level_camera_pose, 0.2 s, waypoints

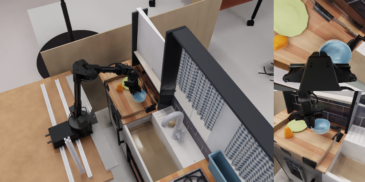R -21 1109 811, 8 99 -7, 84 -10 -53, 4. Camera 1175, 0 80 59, 100 0 0
R495777453508599493584490447004

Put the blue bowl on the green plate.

R495777453508600494584490447000
